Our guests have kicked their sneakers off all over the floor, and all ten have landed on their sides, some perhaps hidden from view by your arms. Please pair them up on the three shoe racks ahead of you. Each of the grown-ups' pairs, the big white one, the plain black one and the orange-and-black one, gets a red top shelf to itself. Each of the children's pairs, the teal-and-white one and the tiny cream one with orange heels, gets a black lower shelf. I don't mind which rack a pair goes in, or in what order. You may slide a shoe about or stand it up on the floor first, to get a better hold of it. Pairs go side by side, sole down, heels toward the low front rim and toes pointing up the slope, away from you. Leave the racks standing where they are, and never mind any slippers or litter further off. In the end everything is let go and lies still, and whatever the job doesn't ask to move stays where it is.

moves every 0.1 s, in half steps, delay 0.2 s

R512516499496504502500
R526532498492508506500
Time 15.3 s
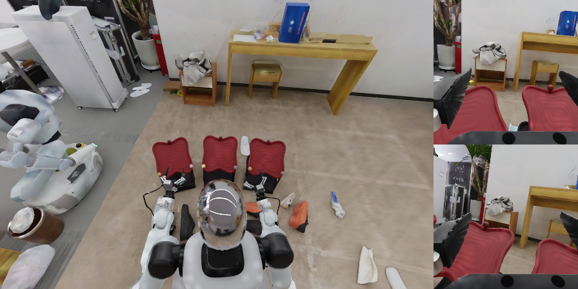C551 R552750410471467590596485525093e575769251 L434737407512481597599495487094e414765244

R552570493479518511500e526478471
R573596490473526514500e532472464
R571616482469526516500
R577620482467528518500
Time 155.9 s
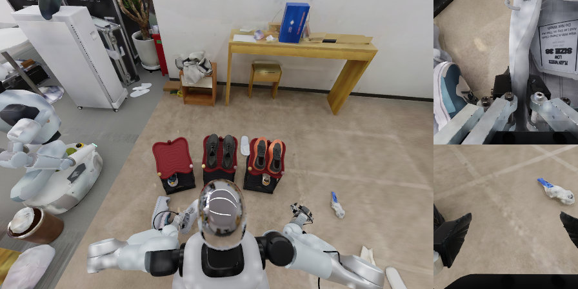C551 R648805370558547567575500434093e636708261 L432848362504584554590520462012e370728282

L486368535518474495490
L469374554520472497490
L462378566520472495490
L454382575522474497490
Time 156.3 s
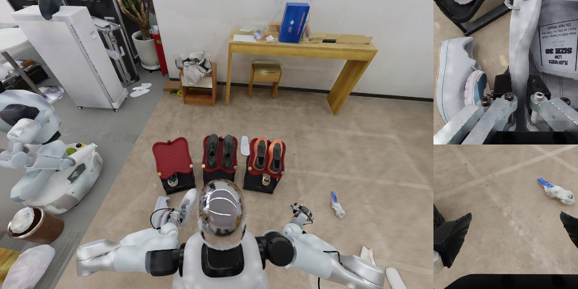C551 R648805370558547567575500434093e636708261 L428824367494577564596522482012e366719279

L449384579522474497490e496488496
L449386581520472497490e500498498
L447386581522472499490
L449388585522474497490
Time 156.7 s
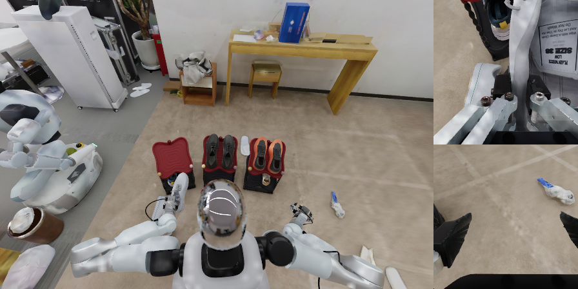C551 R648805370558547567575500434093e636708261 L418801382482567572598521505012e365715279

L449390587522472497490
L442406599522472499490
L442426609520476497490
L439468619514478499490
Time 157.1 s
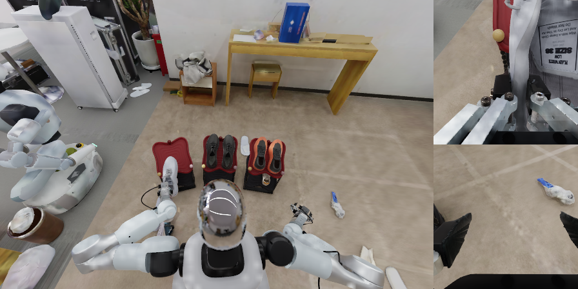C551 R648805370558547567575500434093e636708261 L407780399468557576595517527012e366718283

L439496627514480501490e544582563
L449530619508486498490e549578559
L452544609504490498490
L457540592504494500490
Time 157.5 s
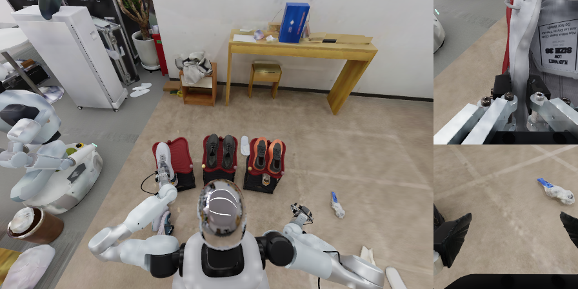C551 R648805370558547567575500434093e636708261 L397775422458549576590512541012e373732294

L464532576
L473530557
L479526545
L486526527
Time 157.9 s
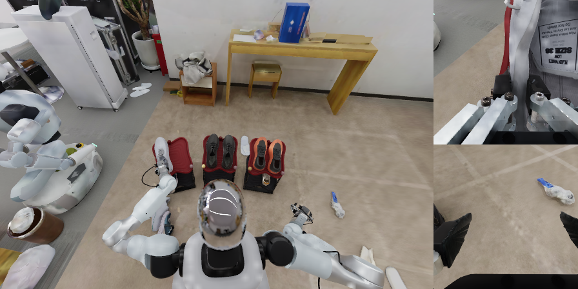C551 R648805370558547567575500434093e636708261 L390782440456547576589511544012e380740304

L493524516
L496520506
L498512504
L498506502500498502517e508510502
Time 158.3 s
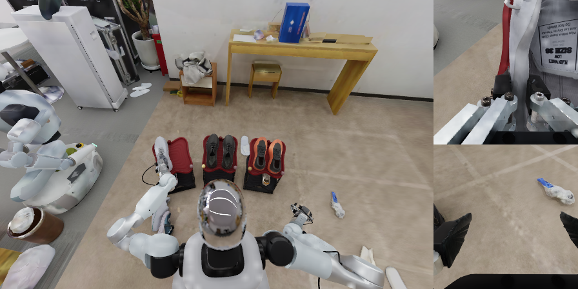C551 R648805370558547567575500434093e636708261 L388787445456548576589511545012e383742307

L500504500500498502517e508510500
L500504500500500500515
L498508496498500500505
L500512494
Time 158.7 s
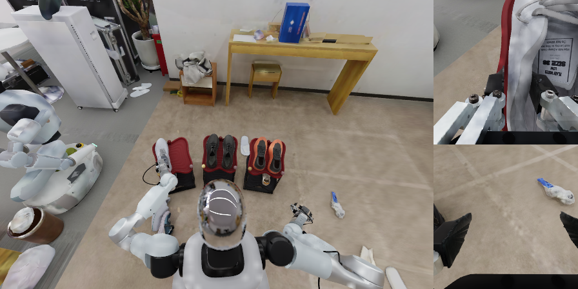C551 R648805370558547567575500434093e636708261 L388787446455546576588511546025e384743308

L500512494
L500510496
L500506498
L500504498
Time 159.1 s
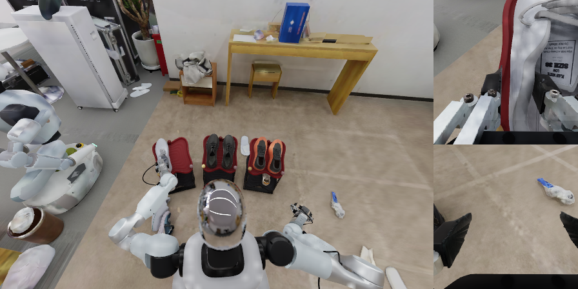C551 R648805370558547567575500434093e636708261 L388787446455547576588511546028e384743308

hold
hold
hold
hold
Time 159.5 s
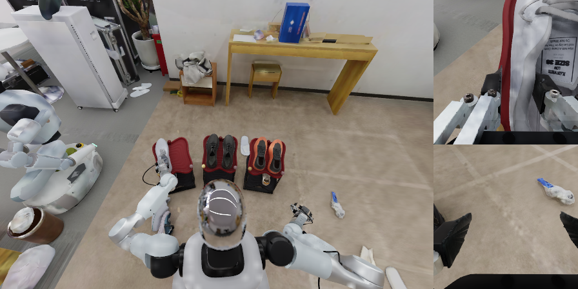C551 R648805370558547567575500434093e636708261 L388788446455547576588511546028e383743307

L506496492
L511490483
L522476463
L531464452
L539456442
L544456434500502498500
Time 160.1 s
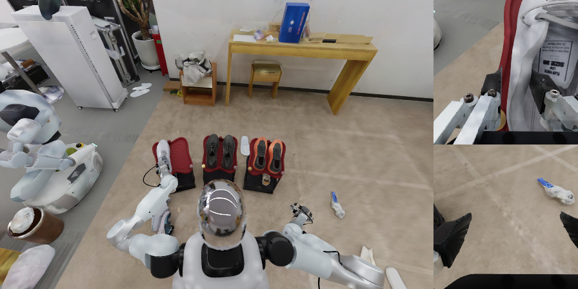C551 R648805370558547567575500434093e636708261 L391786440454547575588512546028e382742305

L543472422492508496500
L539486412488514493500
L515530413478520491500
L501570418469526486500e454430427
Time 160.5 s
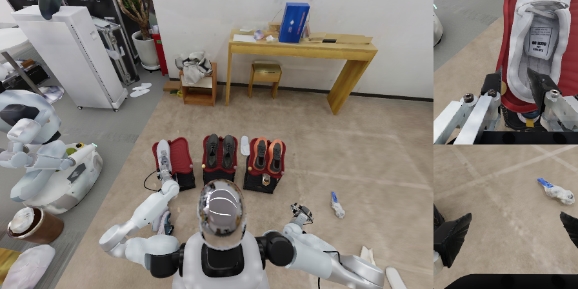C551 R648805370558547567575500434093e636708261 L398780425458551575590512543028e377737297

L473596420463526482500e458420431
L460604424463524480500
L449604415467518482500
L451602405467514480500
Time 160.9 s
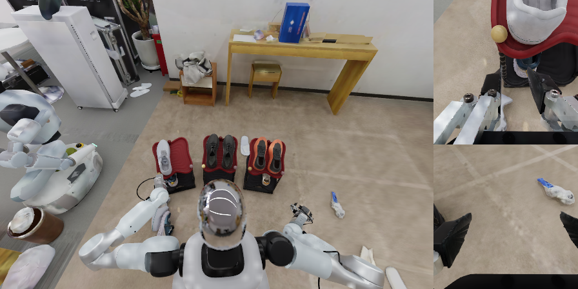C551 R648805370558547567575500434093e636708261 L398795408479572567597507522028e368723284

L456600395469512478500
L452594395471508478500
L450592387471506480500
L452588387473504480500
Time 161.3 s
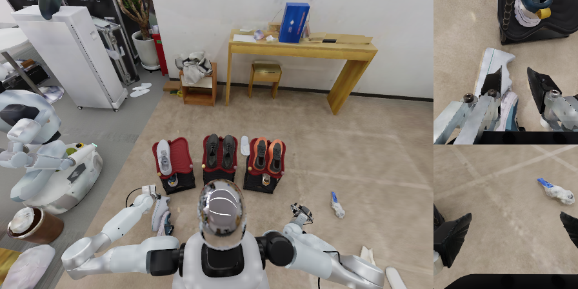C551 R648805370558547567575500434093e636708261 L391815389500586550599495510028e364708277

L453588383475502479495
L453588383475502479495
L449588381475500481487
L448586387479496479489
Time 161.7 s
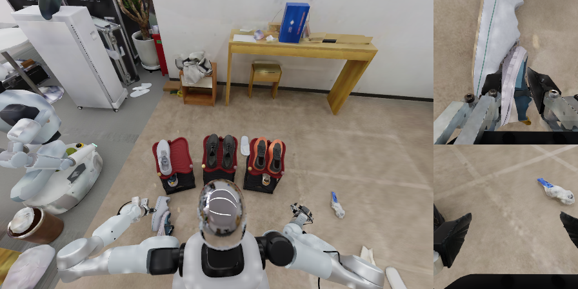C551 R648805370558547567575500434093e636708261 L384833366517593533597479508026e363702274

L452582389479494479485
L452580391479494481490
L462558424485496487487
L469542446490496493493
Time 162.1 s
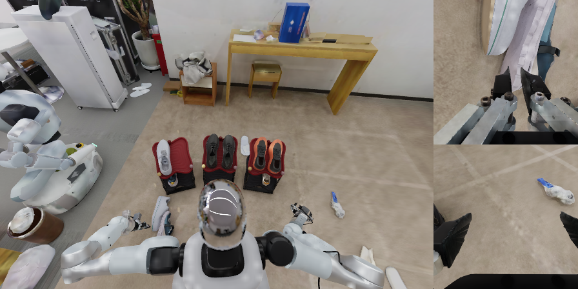C551 R648805370558547567575500434093e636708261 L376849343532593519593465513010e364707274

L485518481
L492508494
hold
hold
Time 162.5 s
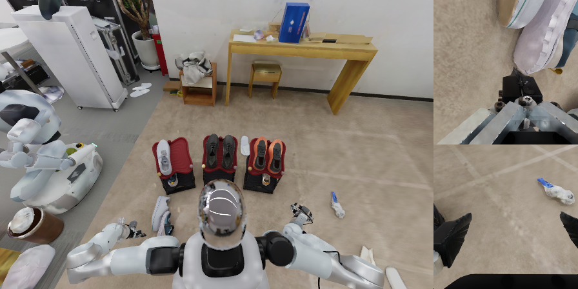C551 R648805370558547567575500434093e636708261 L372856334537592514590461518000e365713274

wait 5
L506514504
L512528509
L523550513
L525566515
L529574514
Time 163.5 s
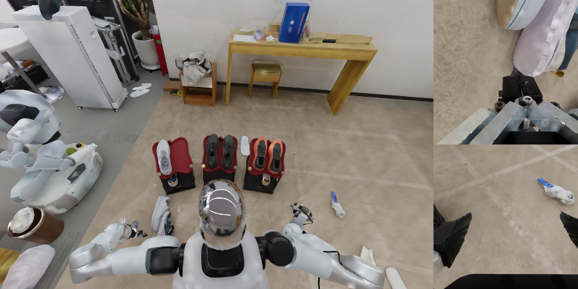C551 R648805370558547567575500434093e636708261 L374860335537592515590461517000e366717274

L525572515
L519564515
L519556513e522544531
L520542509e516528527
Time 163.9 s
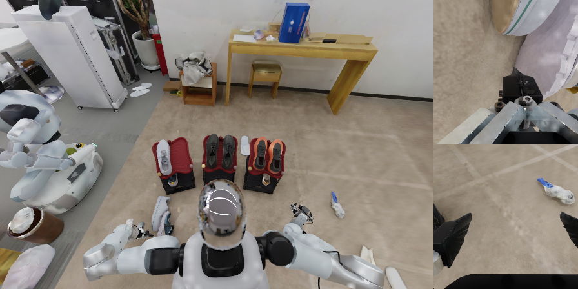C551 R648805370558547567575500434093e636708261 L380875338537592515590461517000e371731277

L524534505
L534518506
L540508504
L546500505
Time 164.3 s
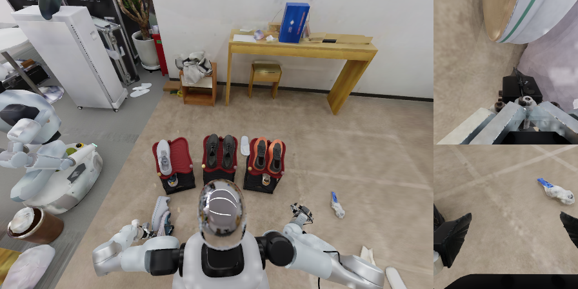C551 R648805370558547567575500434093e636708261 L385883340537592515591461517000e374737281

L546500503
L550498503
L550498503e496494506
L552498503e496494508
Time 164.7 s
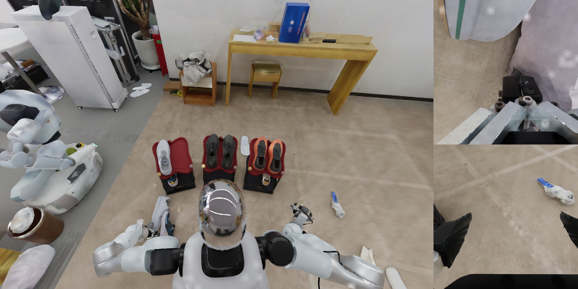C551 R648805370558547567575500434093e636708261 L392884340536592515591462518000e375738280

L550498503
L546498503
L538498502
L524498499
